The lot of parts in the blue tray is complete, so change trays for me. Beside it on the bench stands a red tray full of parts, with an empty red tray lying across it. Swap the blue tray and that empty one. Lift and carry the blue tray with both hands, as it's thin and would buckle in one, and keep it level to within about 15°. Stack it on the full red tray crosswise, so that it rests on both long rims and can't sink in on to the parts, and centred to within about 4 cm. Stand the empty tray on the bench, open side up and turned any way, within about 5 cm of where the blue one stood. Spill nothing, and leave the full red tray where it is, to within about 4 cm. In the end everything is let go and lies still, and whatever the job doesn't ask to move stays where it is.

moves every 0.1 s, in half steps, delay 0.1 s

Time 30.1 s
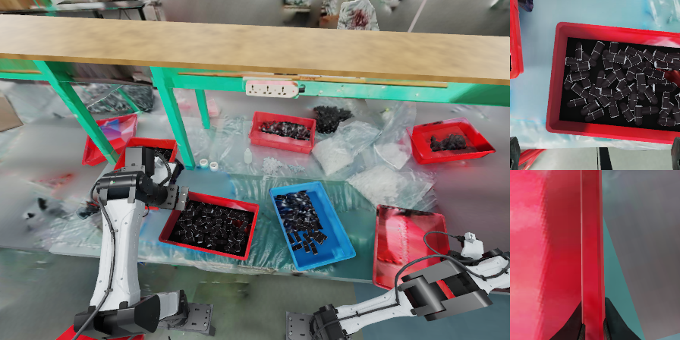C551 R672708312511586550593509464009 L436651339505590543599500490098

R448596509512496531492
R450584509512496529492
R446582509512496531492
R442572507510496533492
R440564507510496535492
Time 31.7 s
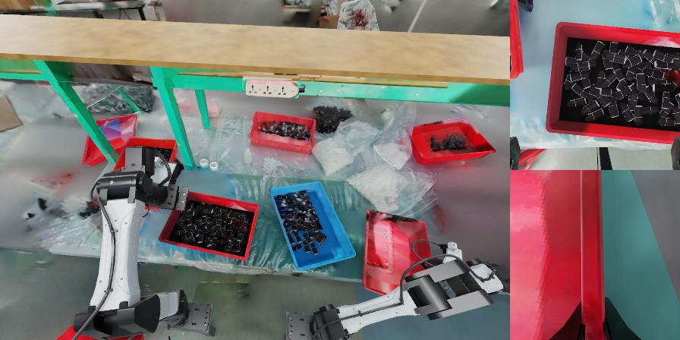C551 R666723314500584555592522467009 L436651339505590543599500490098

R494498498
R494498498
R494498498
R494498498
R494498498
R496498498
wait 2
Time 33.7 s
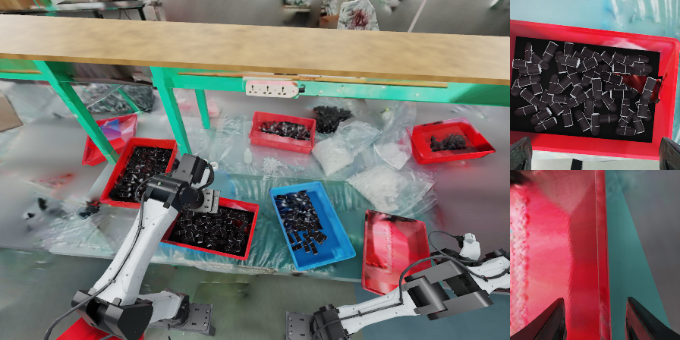C551 R667703314498584554591524467041 L462660341508591541599495491081

R385460587496468496500 L588542535504470496494
R371484599498466492500 L588540533506470496492
R376494601497468490500 L588540531506470494495
R394494600501472484500 L588538531506472494492
R404492602503474480500 L588536533506472494494
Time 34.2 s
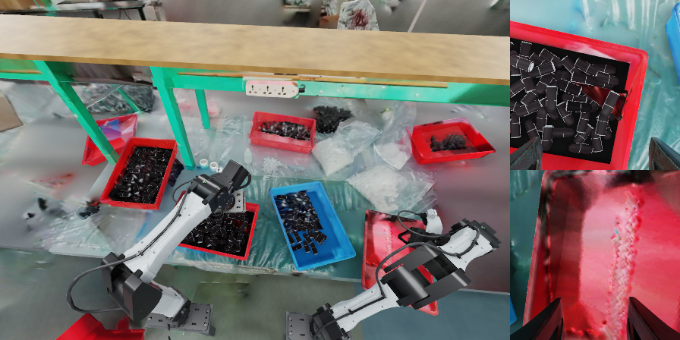C551 R637697330481586548594530485042 L482670345506591541600493501068

R404492606505476480500 L592530535508474494491
R404490608505476482500 L596524537510474491494
R404492610507478482500 L596522535510476491492
R402492612507478484500 L596524533508476494494
R400496610507474484500 L594530533508474494489
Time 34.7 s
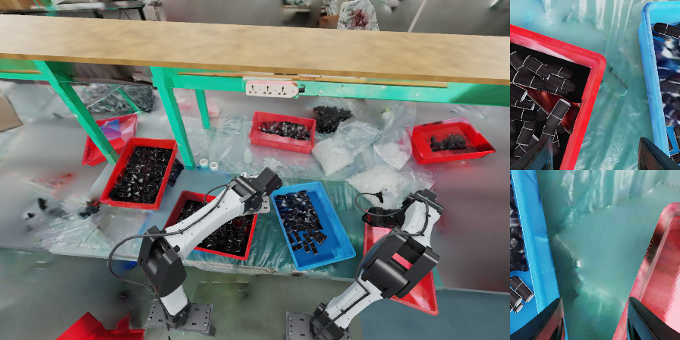C551 R609697348474588540596527503042 L503679349505591541599490511054

R398496614507472486500 L592536531508472494492
R420514603509480485500 L580552526506476496493
R441532595511488487500 L571564524506478496500
R476558573509496489500 L553578521506484498500
R501576556510502491500 L543588520506488500500
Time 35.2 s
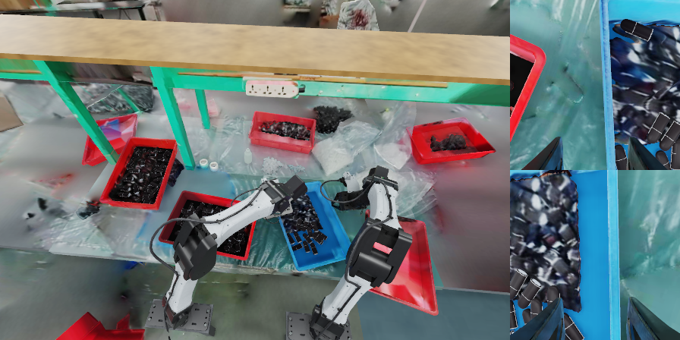C551 R584698363470589534595524520042 L521691353504591541597486521042

R516562541510504491500 L525580517506492500500
R520538541512502491500 L511576511506494502500
R524514543514500491500 L500550508506494504500
R522510541514498491500 L500526508506496504500
R520510537512498491500 L500512508506496504500
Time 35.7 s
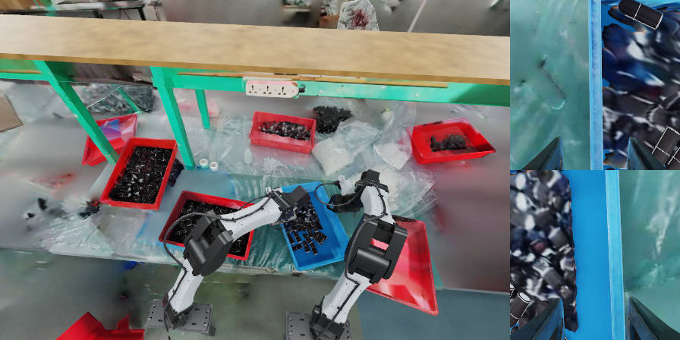C551 R583705365471589534595524518042 L526704355505590543596484524042

R520510537512498491500 L494510504504496506500
R518506533512498493500 L492512500502496508500
R516498527510498493500 L490514499500498508500
R511492519510498495500 L492514498500498508500
R505492512506498496500 L492510498498498506500
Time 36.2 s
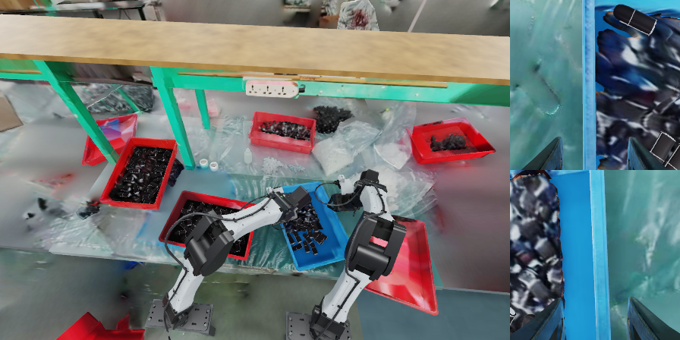C551 R585707369473589537596521519042 L526704355504589545596484524042

L492506498
L494502496
L496500498
hold
hold
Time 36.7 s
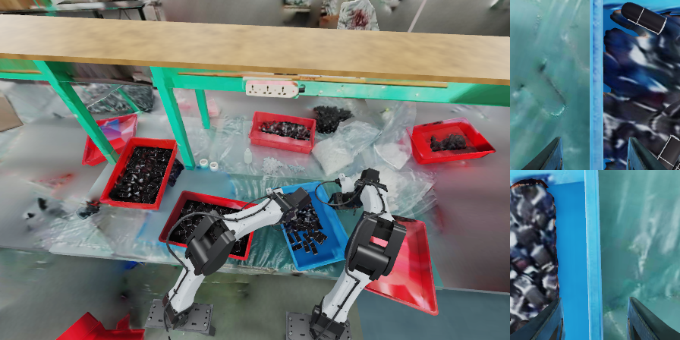C551 R586707369474589538596520520042 L526705355502590544596486525042

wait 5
R496514496 L504512502
R492528496 L508526502
R488550497 L512548503
R484568495 L516568505
R486568499 L518568505
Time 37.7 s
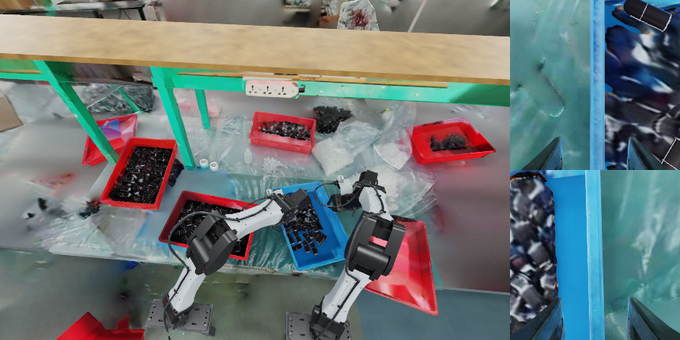C551 R585710369474589538596520520042 L526709355501590544596487525042

R490562505 L520558505
R496542508 L518530505504502496500
R498526506 L516512503504502494500
R498514504 L512504503504500496500
R498514500 L508502502
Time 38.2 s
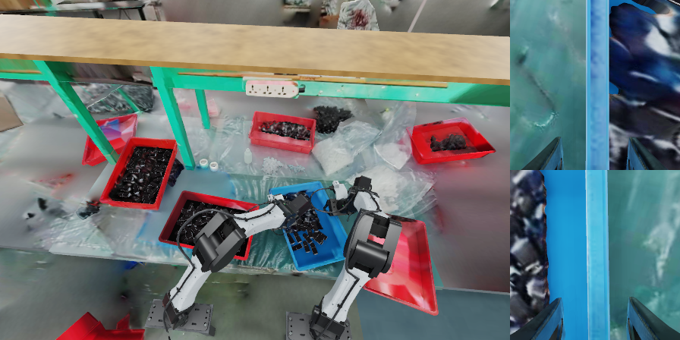C551 R583717369474589538596519521042 L527717356501590543596487525042

R496516496 L506504500
R496516496 L506504500
R496514496 L504504500
R498508498 L502504500
R500506500
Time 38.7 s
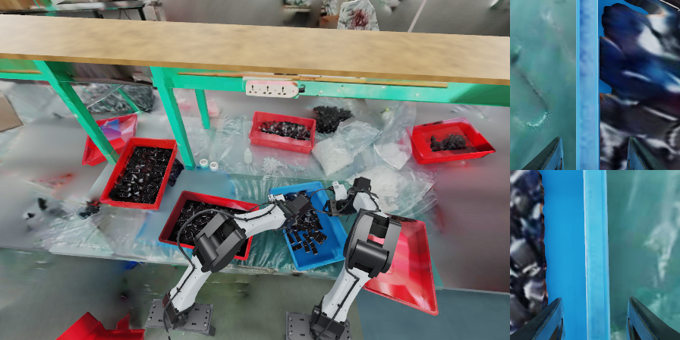C551 R583719369474589538596519520042 L528717356502590544596485525042

L498504500
hold
hold
hold
hold
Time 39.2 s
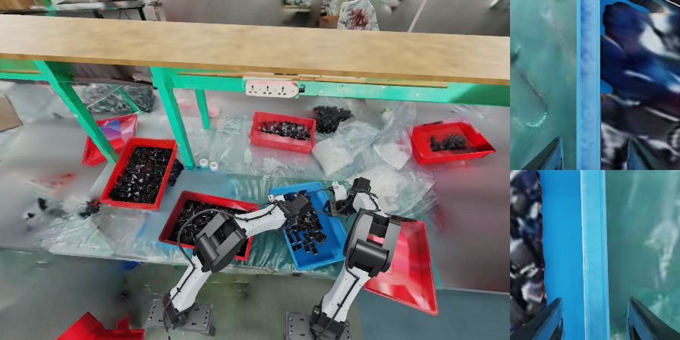C551 R583719369474589538596520520042 L528717356502590544596486525042

hold
R500498498500498500460 L500500500500500500460
R500498498500498500460 L500500500500500500460
R500498498500498500481 L500500500500500500481
R496498498500498502492 L504498500500502498491
R496498498500498502492 L504498500500502498491
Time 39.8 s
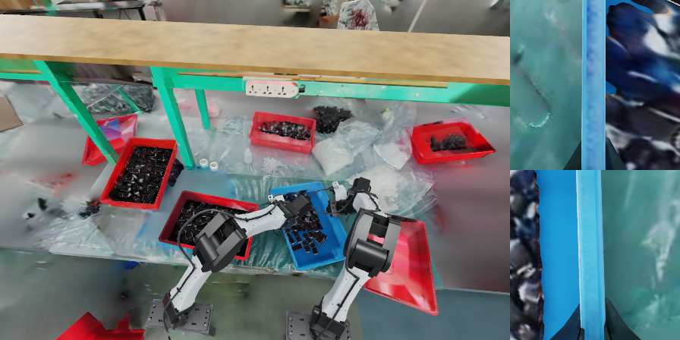C551 R584719369475589538596519520009 L528717356501590544596486526009

R496498498500498502492 L504498500500502498491
R496482498 L504484500
R496466498 L504468500
R496436500 L502438500
R496406500 L504408500
R496396504 L502398504
R492394506508498504492 L498398506
R490410507508498504492 L498416506506502498491
R490424505510500503492 L496430504508502498491
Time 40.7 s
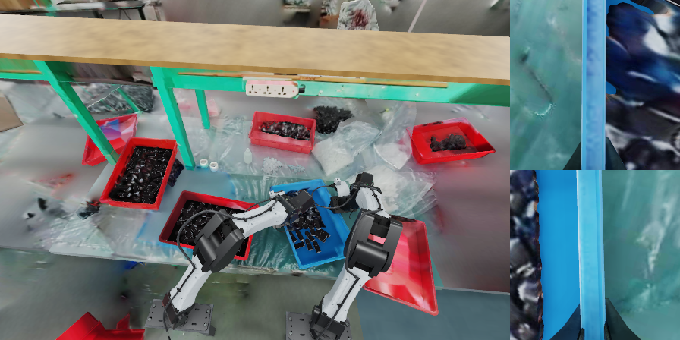C551 R584714368475591534596520520009 L529711355500591541596488526009

R490430507512500501492 L498438506508502498491
R490432507512500501492 L498442506508502498491
R490432509512500501492 L498442508510502495491
R490432509514500501492 L499442510510502495491
R493434512514500501492 L501446510510502495491
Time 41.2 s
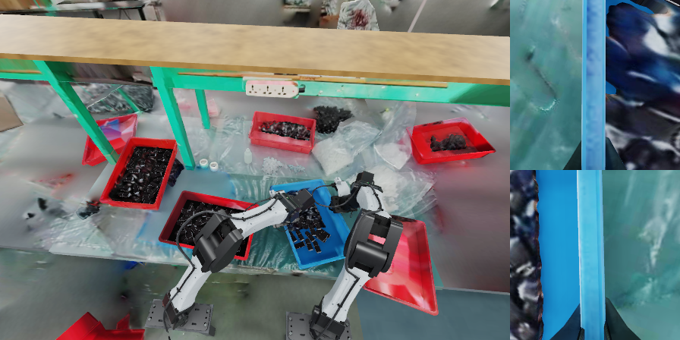C551 R584712367474591532596520519009 L528709355500592540596488526009

R493446512514500501492 L501456510510500497491
R495466514512498501492 L503474510508500498491
R493490510506498504492 L502494506
R492504508502498504492 L502506504
R492506506 L502506502
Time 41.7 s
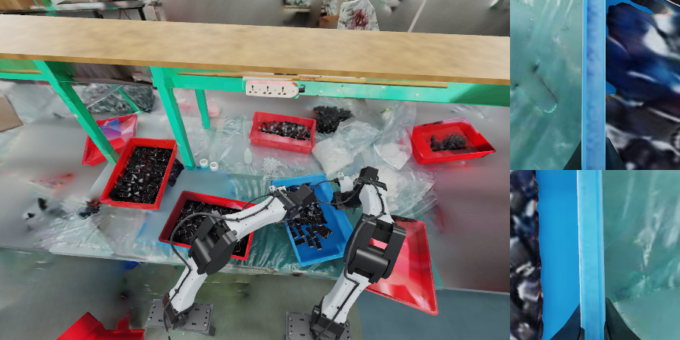C551 R584704368476590537597518519009 L528702356502590544596486524009

R494506506 L502506502
R494506506 L502506502
R494506504 L502508502
R494506504 L502508500
R494506502 L502508500
R494506502 L502508498
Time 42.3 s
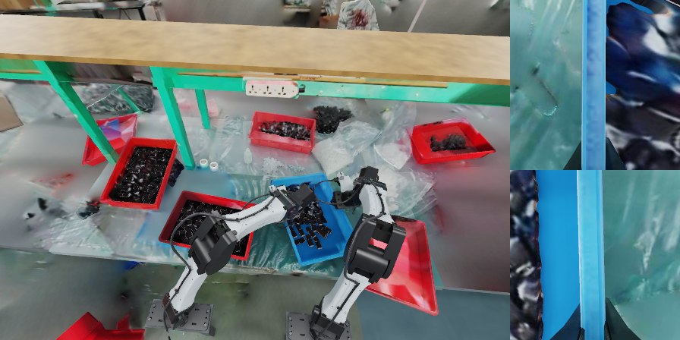C551 R584704369476589538596518519009 L528702356501589545596486525009

R496508500 L502508498
R496506500 L502508498
R496508500 L502508498
R496506500 L504508498
R498504498 L504508496
L504506496
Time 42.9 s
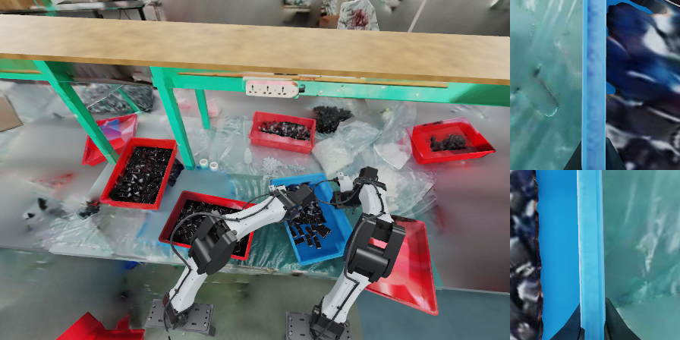C551 R584704369474589538596519520009 L528702356501589545596486525009

L506506498
L506506498
L506506498
R494486498 L498490498
R488470497 L492476496
R466454498 L470460496
R444442495 L446446495
R411448485500508502492 L412450497498510500491
R394450472502518500492 L394456500498520500491
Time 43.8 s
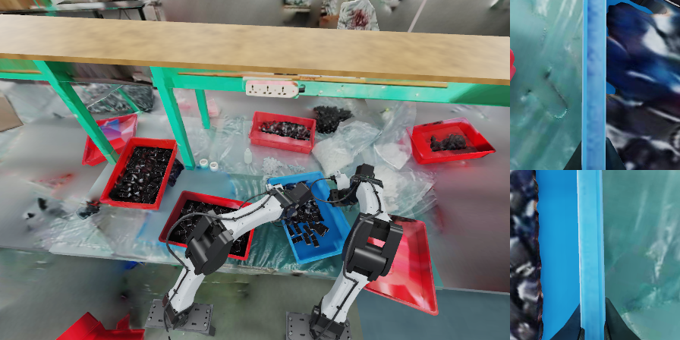C551 R579702370474589537596519522009 L523700357500590545595486527009

R388458464502524500492 L388466504500526498491
R392466470504528498492 L391474512502528498491
R397472478506526498492 L397484520504528496491
R397476482508526498492 L399486522506528496491
R397474482510526495492 L401484524508528496491
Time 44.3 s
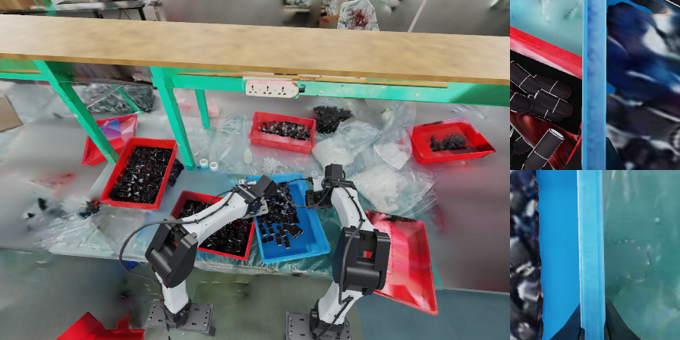C551 R554700364476591535597521511009 L497696356504592540598488518009

R397470486514526495492 L401480526510528495491
R397468490516526495492 L403476528512528495491
R397466492518526495492 L404474530514526495491
R398466496518526495492 L406474529514526495491
R398468496520526495492 L406472531516528493491
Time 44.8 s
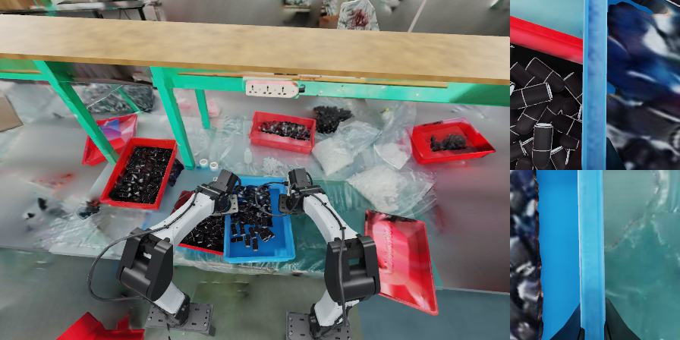C551 R530701358481592534598520499009 L473697357509593536599487507009

R398466498522526495492 L406472533518528493491
R396466504522524495492 L406470533518526493491
R392464510522524495492 L404466534518524495491
R387466514522524495492 L400466534518522495491
R395470514522524495492 L406466531518522497491
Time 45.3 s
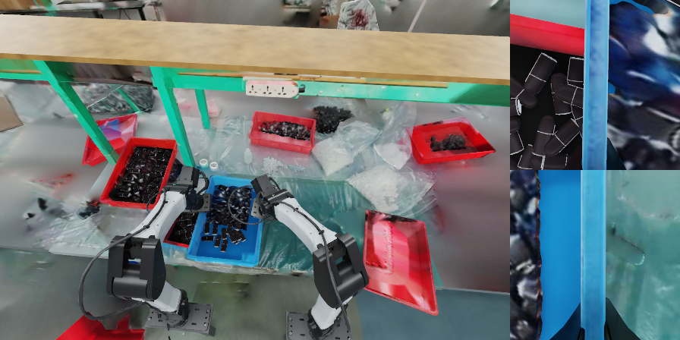C551 R507700353487592536598518488009 L450698359516593534599484495009

R405472513522526497492 L416466535518524497491
R435480520522524495492 L442474537518520497491
R455486523522522495492 L462480538516520497491
R478500527522518495492 L484492533516514497491
R488508533522514497492 L494500532516512497491
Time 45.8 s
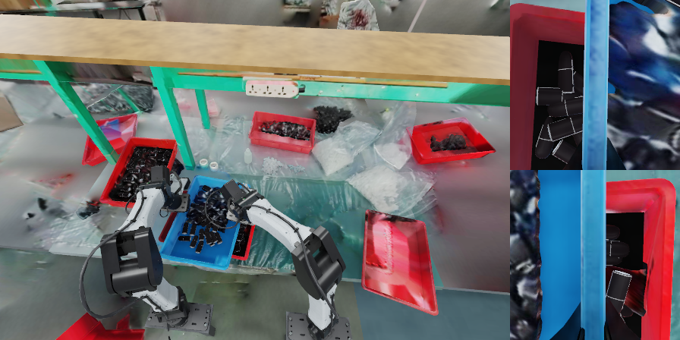C551 R489701349491593536597517481009 L432700360520593532598484488009

R496512538524512497492 L502502532518508497491
R500520540526510495492 L506512530518506495491
R502516538524508495492 L507508526516504495491
R502512536522508495492 L505504520512504497491
R504508534520506495492 L505500514506502498491
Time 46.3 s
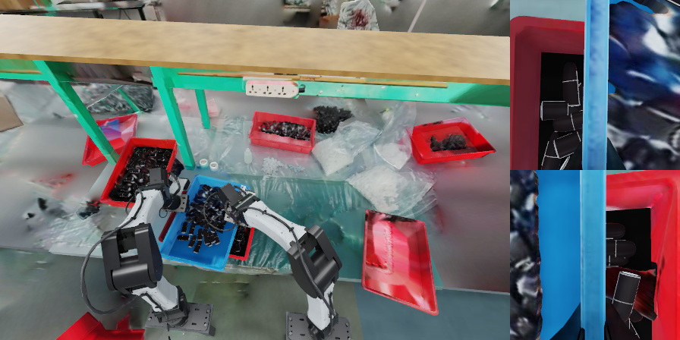C551 R487703349492592538596517479009 L431702362521591536597484484009

R504506532520506495492 L505498512
R504506532520506495492 L505498512
R504506532520506495492 L505498512
R504504530518506495492 L504498508
R504504528516504495492 L504498504
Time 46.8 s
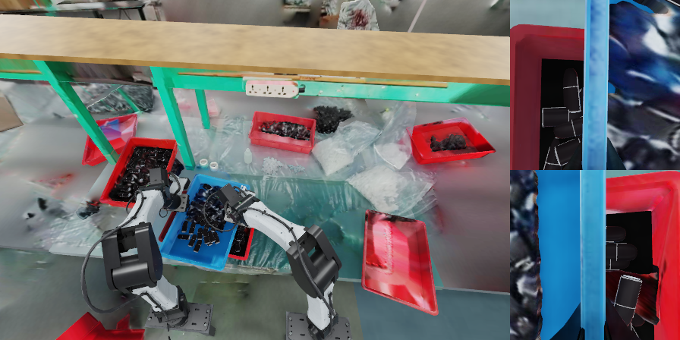C551 R487704350492591540596518478009 L431702363522590538597484483009

R503504526516504495492 L504498504
R503504526516504497492 L504498504
R503504526514504497534 L504498504502500498533
R503504526514504497534 L504498504502500498533
R509504526512504495524 L506500500500500498524
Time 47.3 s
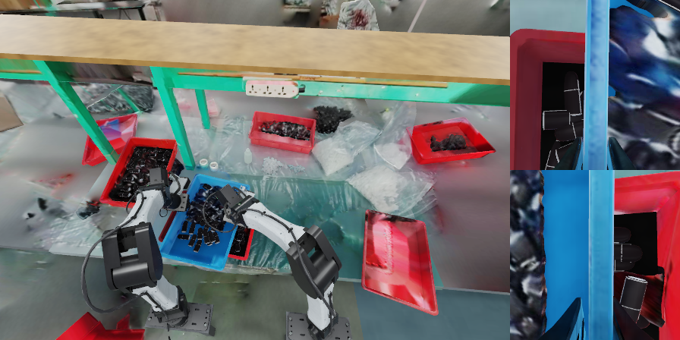C551 R485704351489590542596521480029 L432702364522589540597485482029

R529508518507508488500 L503504488494500496500
R533506514503508488500 L503506484492500496500
R531504510501508488500 L501506484492500498500
R532480504499506490500 L497486486494500498500
R530458498500504492500 L493466490
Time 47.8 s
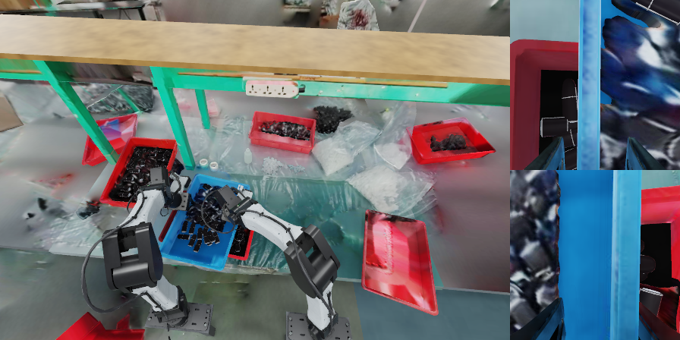C551 R485704353490588546596521480041 L432702365522589540597484482041

R536418492 L488420495
R541376490 L484382495
R573376482 L483362475502498504510
R601394472504502504500 L487362447498498508510
R636440456 L497374406497494514527
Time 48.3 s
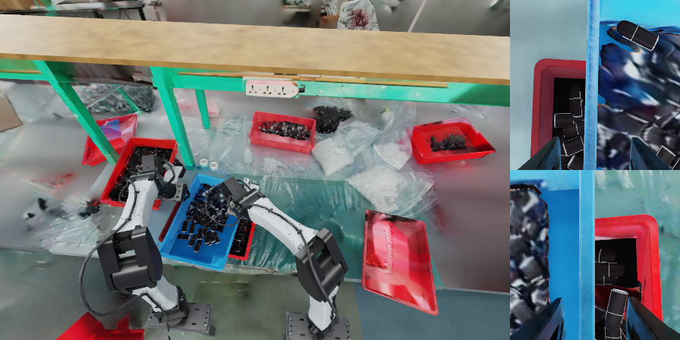C551 R493692354494588547596518478041 L430685366522588541597484483048

R651482445496500500500 L499382382495490520522
R655502443496498500500 L499396370495486524529
R645498452 L499404372495484524519
R636490460506494508500 L496428396495486522517
R632488464508492508500 L493450418493486518508
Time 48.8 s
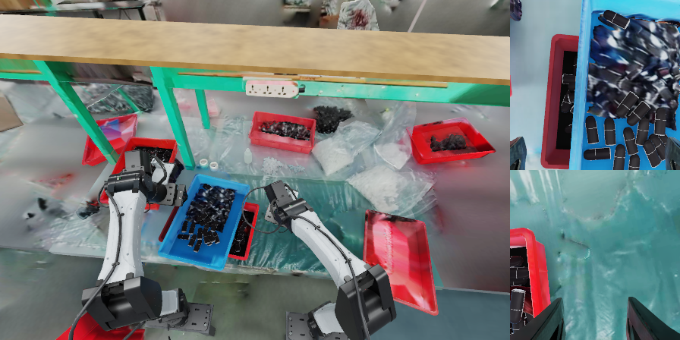C551 R528691345500589545594515470041 L432662347512589544599493488092

R630490463508490508500 L489476449493490512500
R628492465508486508500 L488490471493492510500
R626494465508484508500 L489494483496494508500
R622494465508482506500 L489492489500496508500
R618494465508480506500 L490490493502496508500
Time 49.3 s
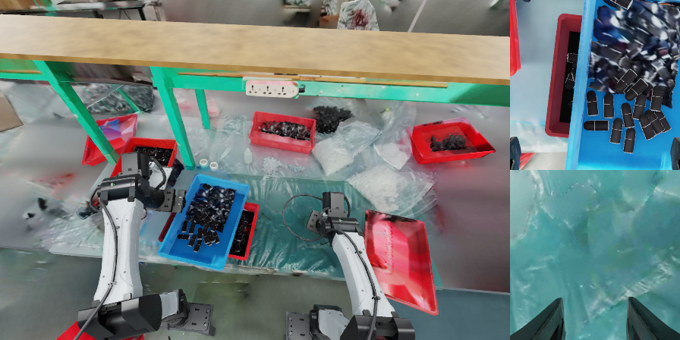C551 R563692337503589546592516463041 L432658340507591541600496491097

R616496465510478505500 L490490493502496508500
R616498465508478506500 L492490494502498506500
R614502469508476508500 L496490496
R617496475510476507500 L498492498
R621484483514478503500
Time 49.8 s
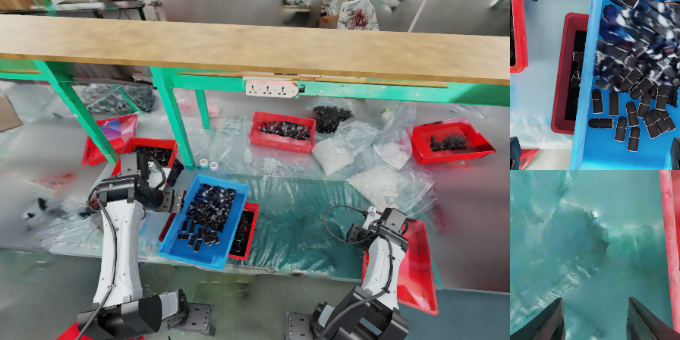C551 R595696327502589545590518460041 L431657339504591542600499493097

R623480483516480501500
R623480483516480503500
R625484483516482503500
R627484483516484503500
R625486481514486505500
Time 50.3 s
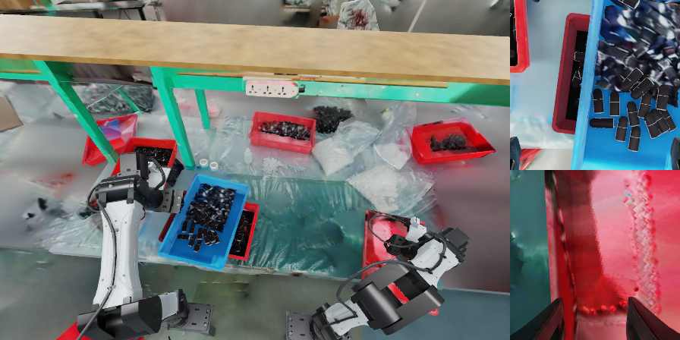C551 R632698319502588548591518462041 L431657339503591542600499493097

R625486481514490505500
R623490481514492507500
R617496479515494509500
R591514487515492509500
R564534492513492511500
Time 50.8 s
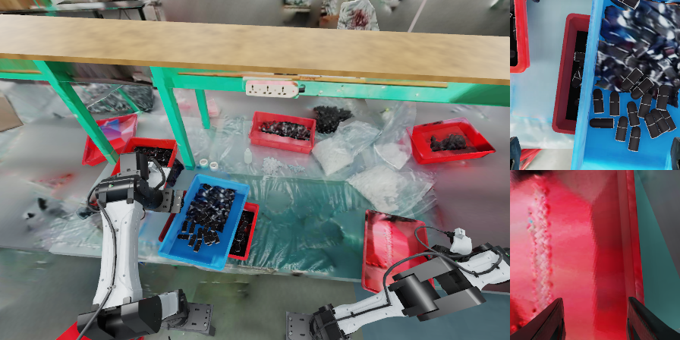C551 R662701313505587550591517463041 L431657339503591542600499493097

R520544501511492513500
R499544510511494513500
R487518515513494509500
R487500517512496507500
R487492517512498507500
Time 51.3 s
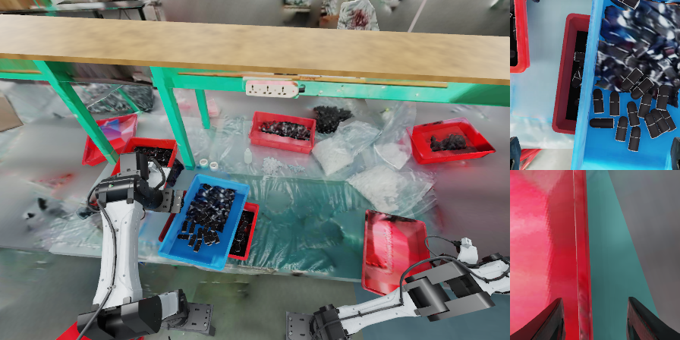C551 R669711310501587550592519465041 L431657339503591542600499493097

R485492515512498507500
R485492515513498509500
R483492515513498509500
R485492513511498509500
R488494509508500506500
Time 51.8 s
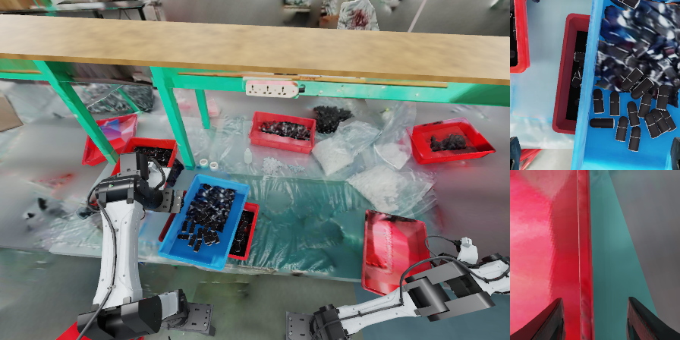C551 R669710312501585552592520466041 L431657339503591542600500493097

R490496505504500506500
R494498502
hold
hold
hold
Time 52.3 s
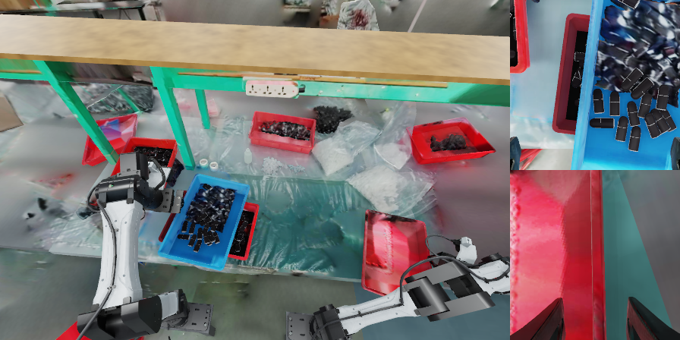C551 R667710313498584555591524467041 L431657339503591542600500493097

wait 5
R504498498
R504498498
hold
hold
hold
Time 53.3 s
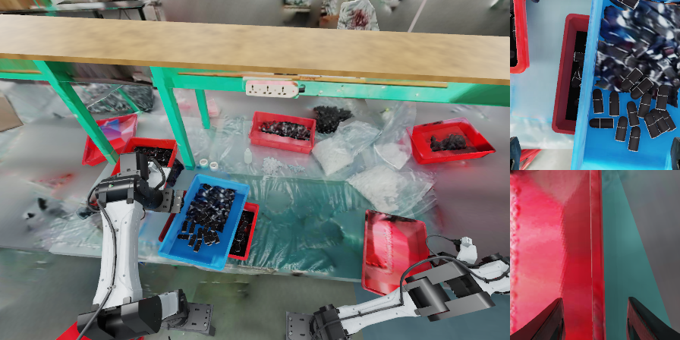C551 R668710313498584555591524467041 L431657339504591542600499493097

hold
R498514500
R494530502
R490552503
R484568505
R488562507
R494550508500500494500
R502530508502500492500
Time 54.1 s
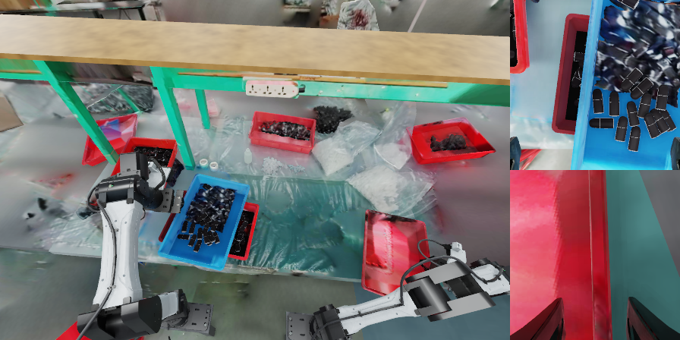C551 R665719312496584554590527466041 L431657339504591542600499493097

R502516508500498492500
R502506508500498494500
R498504508
R496504506
R496504506
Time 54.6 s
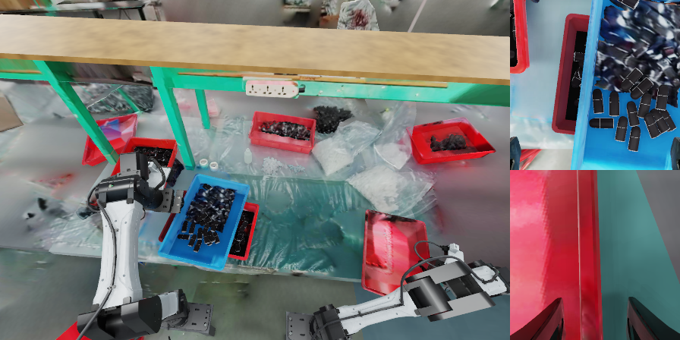C551 R665722312498584555591524466041 L431657339504591542600499493097

R494504506
R494502504
hold
hold
R502494498
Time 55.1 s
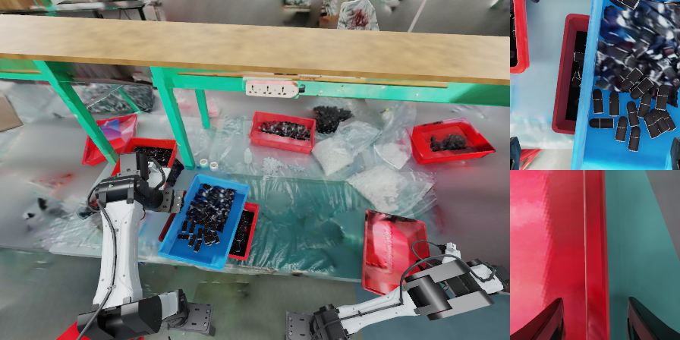C551 R665723313497584554591524467041 L431657339504591542600499493097

R502494500
R502494500
R502494500
R502494500
R502494500
R502496500
R502496500
R502496500
R502496500
R502496500
R502496500
R502496500
R502496500
R502496500
R500496500500500500460
R500496500500500498460
R502496500500500498481
R502496500502500500492
